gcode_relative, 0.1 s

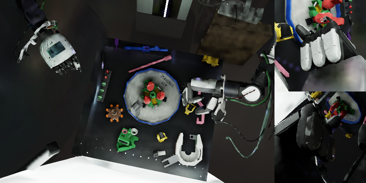R 427 -266 207, -16 43 -89, -74 -65 -18, 33, tips 19 102 73, 20 43 78, 16 74 8, 35 72 0, 52 73 -14. L 466 173 75, 33 -12 -94, -33 -94 0, 35, tips 33 -99 69, 30 -37 71, 21 -72 11, 36 -69 -3, 50 -67 -14. Camera 735 22 1182, -25 -5 -97, -22 98 0

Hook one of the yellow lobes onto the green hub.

T1 G91 G1 X0.0 Y0.0 Z0.0 A0.0 B0.0 C0.0 S39.5
T2 G91 G1 X-0.2 Y-0.6 Z-2.5 A-0.2 B-0.1 C0.0 S41.3
